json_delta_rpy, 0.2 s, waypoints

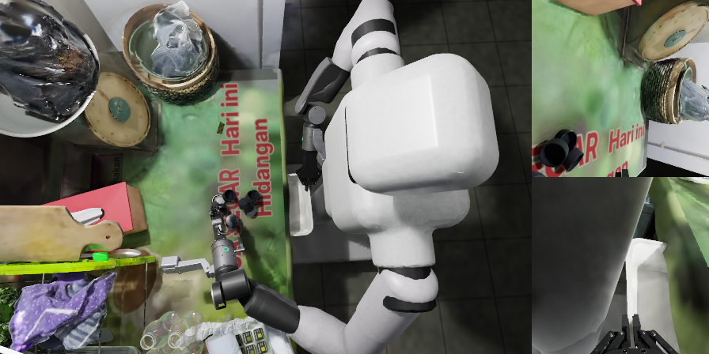R 79 -39 -46, 7 86 -50, 98 3 19, 3. L 373 29 147, 19 -82 -54, 10 -53 84, 0. Camera 234 142 1041, -1 -21 -98, -100 5 0

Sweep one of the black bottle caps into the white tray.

{"right": {"position": {"x": 0.2, "y": 3.0, "z": 0.8}, "rotation": {"roll": 0.5, "pitch": 0.0, "yaw": 1.5}, "grip": 0.00}, "left": {"position": {"x": -0.9, "y": -2.8, "z": -1.2}, "rotation": {"roll": -0.8, "pitch": 0.8, "yaw": 0.2}}}
